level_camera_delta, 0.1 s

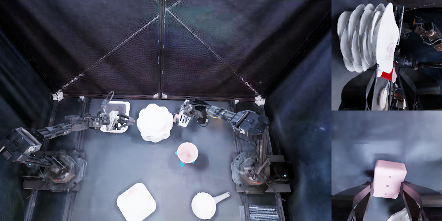R 115 1223 529, -23 97 7, -30 0 -95, 37. L -134 1087 454, 90 38 23, 38 -92 7, 23. Camera 1243, 3 90 43, 100 -3 0

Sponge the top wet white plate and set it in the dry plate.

R501502497499500500463 L513522500498500499499
